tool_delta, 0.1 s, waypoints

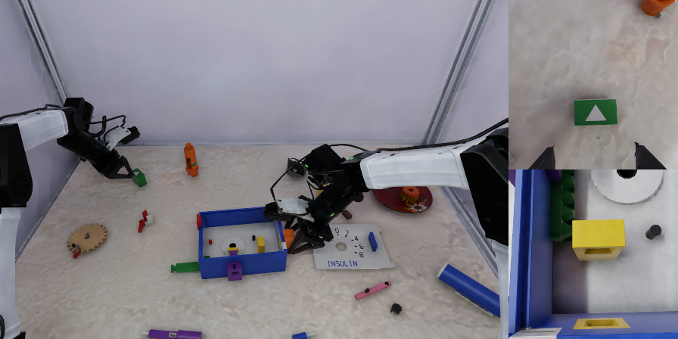R 82 605 475, -56 82 -7, -11 1 99, 54. L -366 594 713, 38 85 36, 70 -1 -71, 57. Camera 665, 0 64 77, 100 0 0

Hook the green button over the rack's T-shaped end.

R500501500500501500496 L502498533501501499501
